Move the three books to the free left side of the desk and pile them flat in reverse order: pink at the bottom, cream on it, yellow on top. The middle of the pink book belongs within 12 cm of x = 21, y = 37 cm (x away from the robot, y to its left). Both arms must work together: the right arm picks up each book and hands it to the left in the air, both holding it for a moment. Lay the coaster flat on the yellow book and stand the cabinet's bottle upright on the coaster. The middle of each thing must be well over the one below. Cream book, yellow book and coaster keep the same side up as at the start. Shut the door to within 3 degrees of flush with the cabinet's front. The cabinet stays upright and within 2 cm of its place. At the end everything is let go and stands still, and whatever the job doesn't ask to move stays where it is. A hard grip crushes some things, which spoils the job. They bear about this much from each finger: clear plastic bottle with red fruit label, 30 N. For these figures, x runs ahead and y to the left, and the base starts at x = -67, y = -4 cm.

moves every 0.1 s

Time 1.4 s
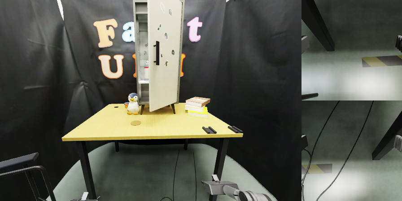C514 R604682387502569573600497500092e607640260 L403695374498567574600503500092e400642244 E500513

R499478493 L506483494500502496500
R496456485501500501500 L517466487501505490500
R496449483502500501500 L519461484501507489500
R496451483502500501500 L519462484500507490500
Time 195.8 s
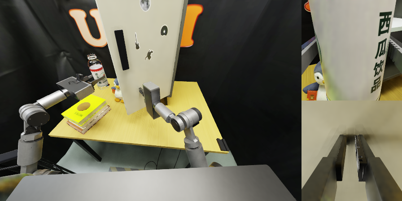C543 R483585365453517586508599485010e553624264 L426569380551500586586501449064e379624268 E498542

R496499506500501499500 L488508500499499500500
R496499505 L488508500
R496499505 L488507500500499500500
R496500505500501500500 L488507500
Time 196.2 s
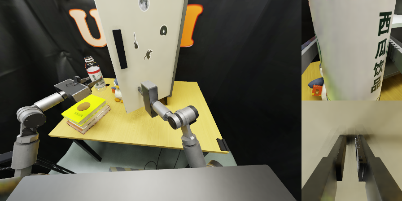C543 R482585367454518587509598485010e552623265 L421572380550500587587500450064e376625265 E498542

R496499505 L488508499500498500500
R498499503 L493505499
R498499504 L493505500e492499494
R497500506500501500500 L490506500e489498492
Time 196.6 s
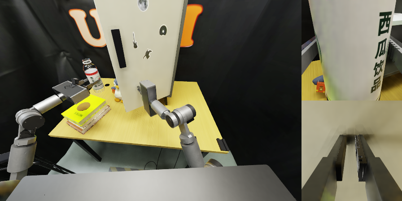C543 R480585369454518587509598485010e551622266 L418574379548500587587500452064e374625262 E498542

R497499506 L488508500
R497499505500501500500 L488507500500499500500
R497499506 L488507500
R496499506500501500500e502496509 L488507499500499500500
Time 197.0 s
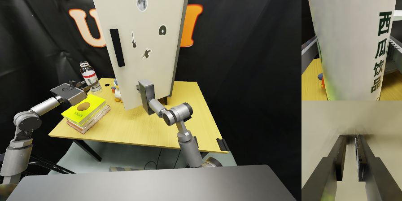C543 R479585372456518588508598484010e550620268 L412578379548500588588500452064e370625258 E498542

R496499506e502496509 L488507499
R497499506500501500500 L488508500500499500500
R498500503 L493505500
R498499503 L493504500500499500500
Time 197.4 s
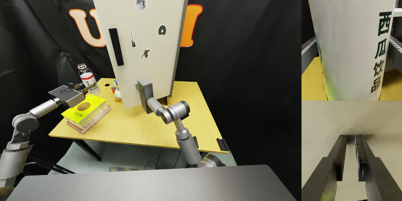C543 R478585374457518588508598484010e550619270 L408581379546500589589500454064e368625254 E498542

R498499505 L490506500
R497500506500501500500 L488507499500499501500
R497500507 L488507499
R497499506500501500500e502496510 L488508500500499500500
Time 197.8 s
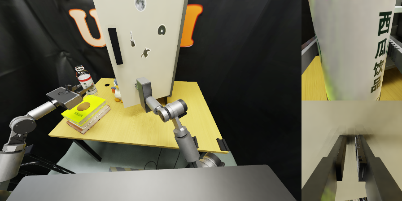C543 R476585376458518589507598484010e549618271 L403584379545500589589501455064e366624251 E498542

R497499506e503496510 L488507500
R497499507500501499500 L488507500499498500500
R498499506500502500500 L488507500
R498499503 L493505500
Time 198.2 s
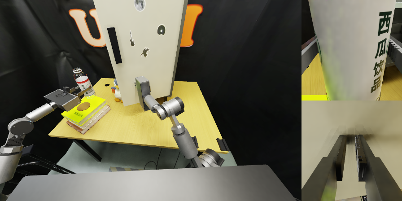C543 R475585379459518590508598484010e549616274 L398587379544501590590501456064e364624249 E498542

R498499504e503497507 L493505500
R498499506e504496509 L489506499
R499500506 L488507499500499500500
R498500506500501500500 L488507500
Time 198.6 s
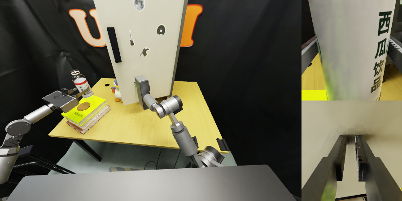C543 R475585381460518590507598484010e549615276 L394590379543501590590501457064e361623246 E498542

R498499507 L489507500500499500500
R498499507500501500500 L488507499
R498499506 L488508499500498500500
R497499506500501500500 L488507500
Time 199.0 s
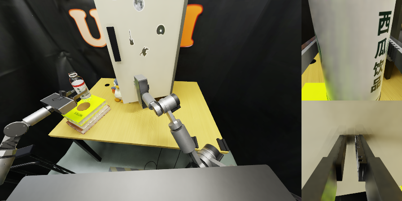C543 R474585384461518590507598484010e549613278 L389593379541501591591501459064e360622243 E498542

R498499504e503496508 L493504500e494496496
R499499504e504496509 L493504500
R499500506501501499500 L490507500
R498500507 L489508500500499500500
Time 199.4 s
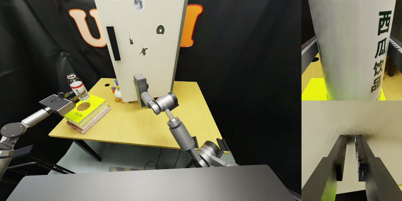C543 R473585386462518591507598484010e549612280 L385595379541501591591501459064e358621242 E498542

R498499507500501500500 L489508500
R499499507 L489508499500499500500
R498499507500501500500 L489507499
R498499507 L488508500500499499500
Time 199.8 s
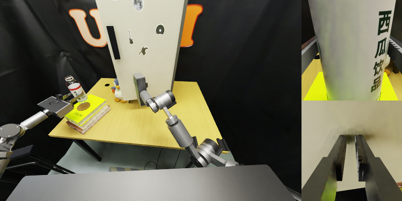C543 R472585389464518591507598484010e548610282 L380599379540500592592501460064e358621240 E498542

R499499505500501500500 L491506500
R499499507 L496508500
R499499509500502500500 L498510500
R499499509 L498510500
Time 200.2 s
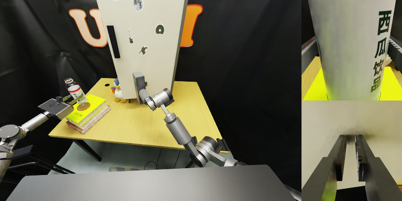C543 R472585392466518592507598484010e547607283 L378603379539500592592501461064e359622240 E498542

R498499507 L499508500
R499499507 L499508500
R499499506500501500500 L499507500
R499499505 L499506500
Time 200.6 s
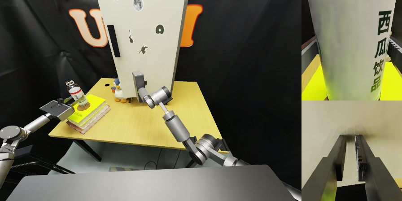C543 R471585395466518593506598483010e546605285 L378606379539500592592501461064e361623239 E498542

R499499504 L499505500500499500500
R500499505500501500500 L500502499
R500500505
R500499505
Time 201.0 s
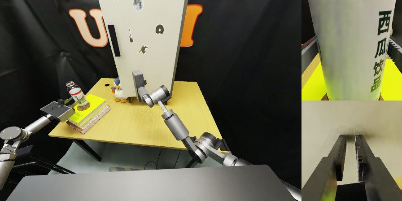C543 R471585397467518593506598483010e546604285 L378608378538500592592500462064e362624239 E498542

R500499504
R499499504500501500500
R499500504
R499499504
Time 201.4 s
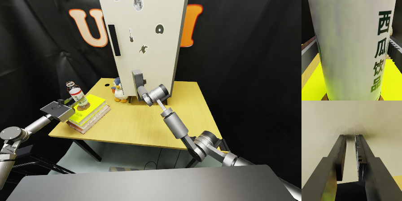C543 R471585399468518593506598483010e545602286 L378608378538500592592500462064e362624239 E498542

R500499504
R500499504500501500500
R500499504e495496498
R499499504
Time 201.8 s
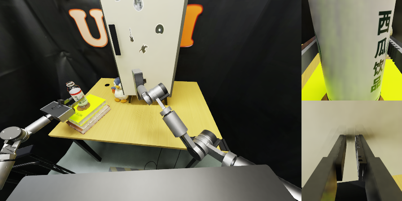C543 R471585401469518593506598483010e544601287 L378608378538500592592500462064e362624239 E498542

R499499504
R500500504500501500500
hold
hold
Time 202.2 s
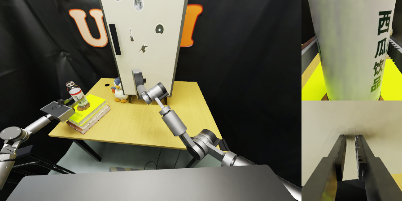C543 R471585402470518594506598483010e544600287 L378608378538500592592500462064e362624239 E498542

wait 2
L499500499
L499501497
L500501497
L500502498
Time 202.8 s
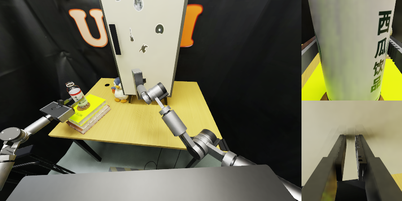C543 R471585402470518594506598483010e544600287 L378608378538500592592501462064e362624238 E498542

L500502499
L500502499
L500503499
L500500500
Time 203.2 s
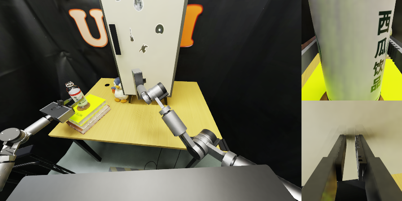C543 R471585402470518594506598483010e544600287 L377608377538499592592500462064e362625238 E498542

L500500500
L500500500
hold
R500500501
R500500503
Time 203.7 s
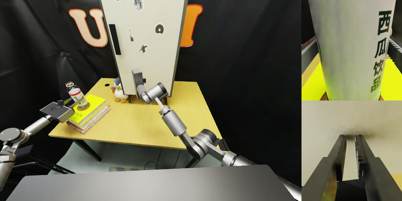C543 R471585402470518594506598483010e544600287 L377608377538499592592500462064e362625238 E498542

R500499503
R500499504
R500500504
R500499504
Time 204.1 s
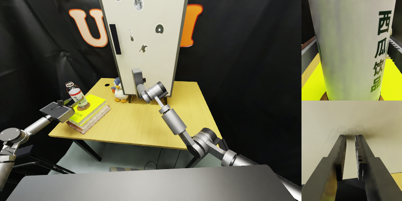C543 R470585404470518594506598483010e544599288 L377608377538499592592500462064e362625238 E498542

R501499504
R500500503
R500500503
R500499504
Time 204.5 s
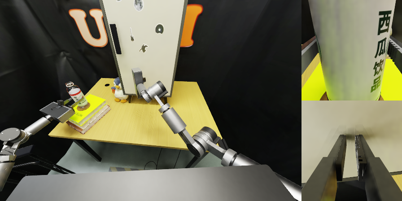C543 R470585405470518594506598483010e544598289 L378608377538499592592500462064e362625238 E498542

R500500500
hold
R501499500
R501499499
hold
